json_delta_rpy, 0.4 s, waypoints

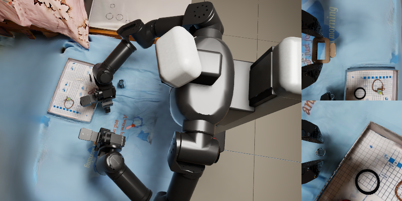R 451 25 40, 20 9 -98, 48 -88 1, 36. L 413 226 190, 48 -3 -88, -6 -100 0, 55. Camera 137 279 1263, 4 -26 -96, -99 -16 0

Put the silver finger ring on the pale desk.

{"right": {"position": {"x": 1.5, "y": 0.1, "z": -0.9}, "rotation": {"roll": -0.2, "pitch": -0.2, "yaw": 0.2}, "grip": 0.38}, "left": {"position": {"x": -0.1, "y": -0.1, "z": 0.0}, "grip": 0.15}}
